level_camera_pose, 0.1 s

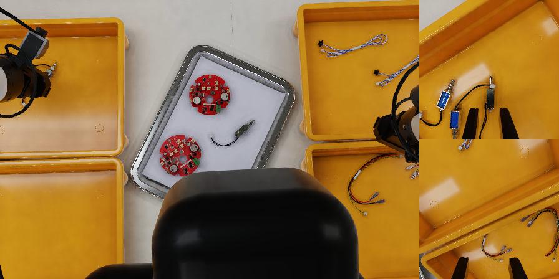R 366 971 156, 0 100 -1, 90 -1 -43, 41. L -369 1037 314, 26 83 49, 86 3 -51, 22. Camera 1105, 0 99 16, 100 0 0
R591743289500600499590499457041 L408759328526583549586503449022

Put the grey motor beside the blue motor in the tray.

R592743289500600499590499457042 L408759329526583550586503449023
